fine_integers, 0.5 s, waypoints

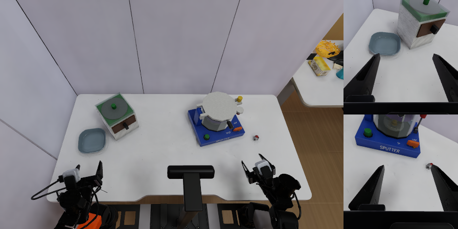R 188 -301 159, 92 18 -35, 29 -91 28, 74. L 156 349 193, 95 9 -29, 14 -98 15, 83. Camera -81 49 943, 53 -2 -85, -1 -100 2
18829,-30112,15937,24458,6272,17581,7369,15601,34900,19307,24695,3165,18532,8274

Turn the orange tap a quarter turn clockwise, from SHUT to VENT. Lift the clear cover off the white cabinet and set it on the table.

26778,-30720,15718,25654,9070,15319,5943,22084,34871,24133,26440,5094,16008,7182
